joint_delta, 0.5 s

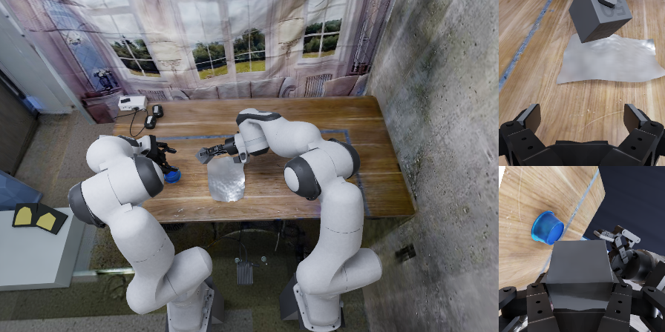R joints 9 32 17 -109 85 125 61, 543 186 177, -6 93 -35, -49 28 83, 49. L joints 28 20 -4 -121 -53 116 95, 538 323 146, 17 -73 -66, -98 -18 -5, 85. Camera -165 26 1256, 51 -2 -86, -5 -100 0

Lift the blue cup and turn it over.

R577473466496351632454460 L424499525483650665422500
